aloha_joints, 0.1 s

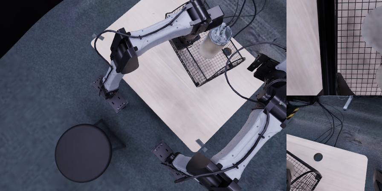R joints 4 98 102 -39 -12 -8, 488 -159 328, 79 27 -55, 31 -95 -1, 97. L joints -18 114 116 -89 -9 -94, 369 134 195, 10 13 -99, 97 -25 6, 3. Camera 13 -14 913, 12 13 -99, 73 -68 0
[-0.321, 1.985, 2.027, -1.562, -0.149, -1.639, 0.03, 0.076, 1.705, 1.779, -0.673, -0.205, -0.132, 0.99]

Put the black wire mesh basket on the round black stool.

[-0.364, 1.807, 1.783, -1.523, -0.135, -1.438, 0.00, 0.076, 1.705, 1.779, -0.673, -0.205, -0.132, 1.00]
